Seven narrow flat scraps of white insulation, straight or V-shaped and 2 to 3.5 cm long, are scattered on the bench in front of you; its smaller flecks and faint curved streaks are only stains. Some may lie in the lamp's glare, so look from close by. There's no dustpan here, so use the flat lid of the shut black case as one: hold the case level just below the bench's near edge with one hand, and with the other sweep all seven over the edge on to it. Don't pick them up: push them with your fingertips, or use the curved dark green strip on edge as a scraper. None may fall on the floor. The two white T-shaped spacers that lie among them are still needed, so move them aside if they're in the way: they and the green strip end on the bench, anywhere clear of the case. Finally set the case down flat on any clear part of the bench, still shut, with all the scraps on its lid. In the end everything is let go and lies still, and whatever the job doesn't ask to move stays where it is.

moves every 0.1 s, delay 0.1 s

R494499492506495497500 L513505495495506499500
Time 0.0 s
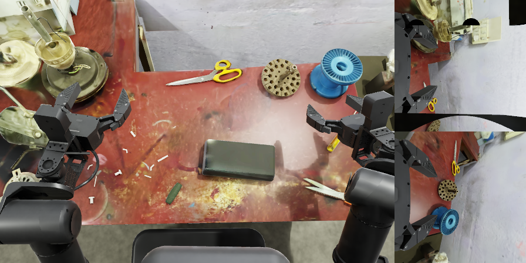C570 R589675338482557580597497523108e579671214 L441649338514528595599501485108e428676211

R489498483511490494500 L526510490490513499500
R488504475511489493500 L528506489490514500500
R489504475512489493500e502488441 L527505490490513499500
R489505475511489493500e509482444 L529506490490514499500
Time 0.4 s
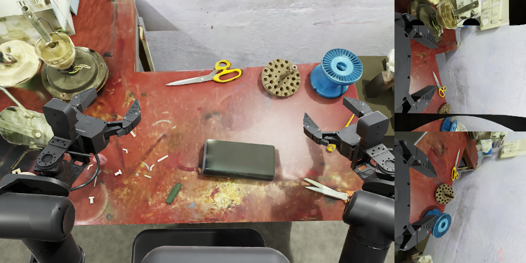C570 R583672333474543586592484536108e576670199 L452654333531541586595496468108e424675219

R492507474510490492500 L529507490490515499500e451481525
R489505475511489493500 L521511490488513500500e443474526
R489505475511489494500e514479466 L525511488486515499500e447471531
R490505477511490493500e523477472 L529511486485517499500e455469534
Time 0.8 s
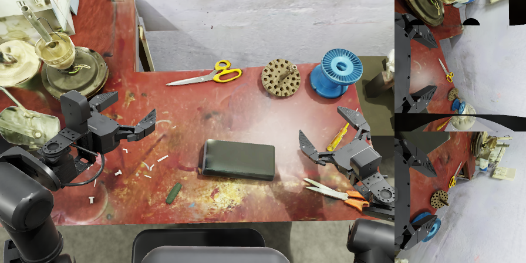C570 R577670322462527588582465546108e579663181 L466658328549551571585488449108e411669230

R488506476511489492500 L531512486485517499500e467471535
R486505477511488493500 L528512490487515499500
R488504478512488493500e518488494 L529512489488515499500
R488503478512489493500e521488498 L530511489488515499500e490479529
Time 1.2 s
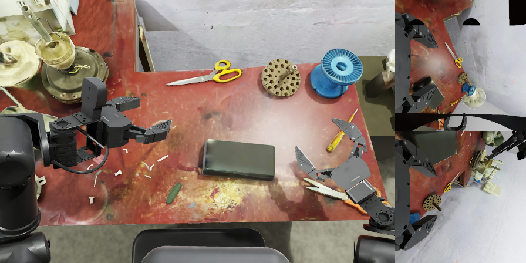C570 R572670314452517586570449550108e584658175 L477662323563561548573476436108e402661240

R487505477511489493500 L529512489488515500500e492478529
R487503479512488493500 L529513489489515500500
R488501480512488493500 L530512488489515500500
R488499481513489493500 L530511488490514500500e504481528
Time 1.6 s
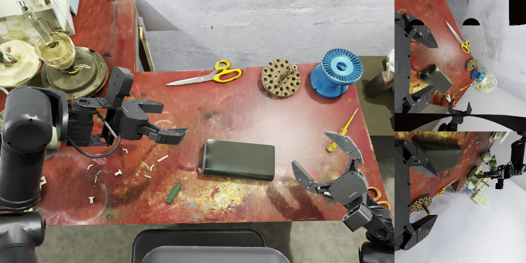C570 R566670304437506577553431549108e590656176 L491667317573566519554461426108e401652253

R487499481513489493500 L529512488492514501500e504480527
R487499481513489493500 L528514488495515503500
R488498481513489493500 L529514488497515504500
R487499480513489493500 L530513487499515504500
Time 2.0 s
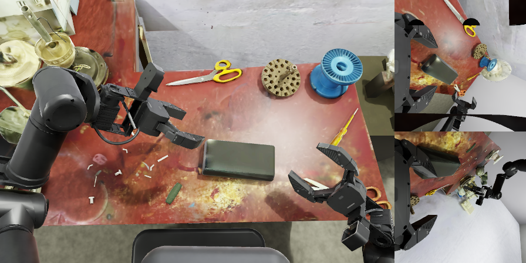C570 R560669296426500568539418543108e593657181 L502672312573568500541456420108e404646263

R487499480513488493500 L529514488501515505500e509476525
R486500479513488493500 L528515488505515506500e510474524
R485501478514489493500 L525518489507515508500
R484502476513490493500 L525517488509515508500
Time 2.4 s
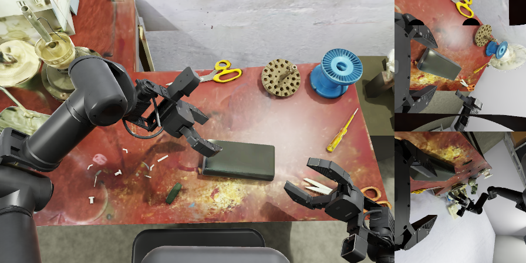C570 R553670284414497551521407529108e596659188 L515678307565574487524463410108e410638273

R484502475513490494500e527482499 L525516489511514508500
R484505471512489493500e530476492 L524515489512513508500
R481508466512489492500e518482489 L524514487512514507500e521481516
R480511464511490493500e506489486 L523514488512514507500e521480516
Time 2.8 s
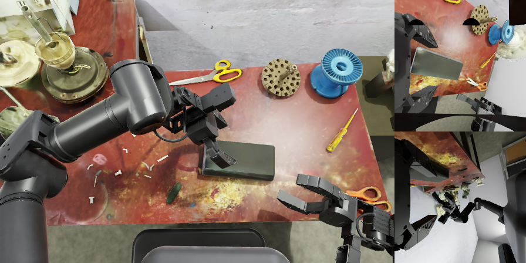C570 R547671276409496541512402517108e600656188 L524684304556582488511478403108e419634279

R480511467509492494500 L521516491512513508500
R481511472506494496500 L522516490512513508500
R482510474505496498500e496492481 L521516490512513508500
R482513473503497499500e504484479 L512509494507508505500
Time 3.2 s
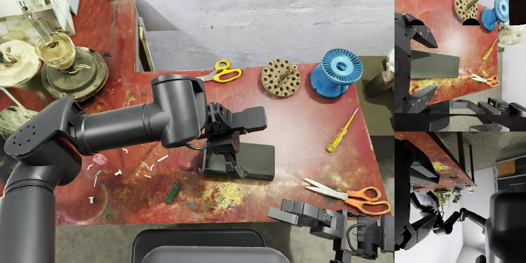C570 R539676264405498531504400506108e599654182 L534690300545589494493496400108e428628284

R480517470501497499500 L503503499502502502500
R481517471501497499500 L498501503
R481515473e506482484 L499500502e497492502
R481516473500499500500e507481485 L499500501e497491503
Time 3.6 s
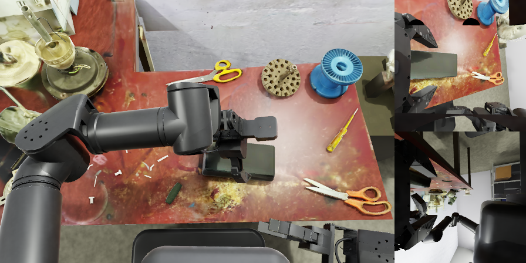C570 R532682254404499528501400502108e599649175 L536691298542590495489500401108e433626286

R481518469500498499500 L498500504
R478516473
R476513477500498500500
R485506487
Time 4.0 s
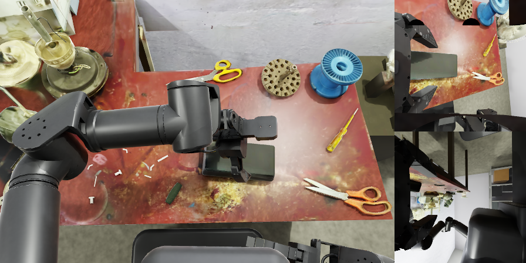C570 R523690242403501526499400501108e598644169 L536691299542591495489500401108e432624286

R484503494500500501483
R480505496501500500483
R478504495501499501485 Le498493502
R488501498501500501492 Le498492502
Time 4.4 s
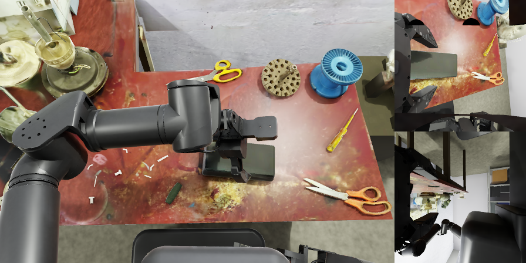C570 R517692240403500525500400501095e595645167 L536691299542591495489500401108e432624286

R490500501 L499500502
R489501502
R488500502e499503502
R491500502e501502503
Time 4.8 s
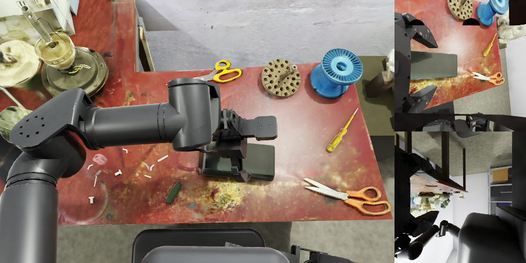C570 R512693240403500525500400500090e593647167 L536691299542591496489500401108e432622287

R492500501
R492500501
R492499502
R493499502
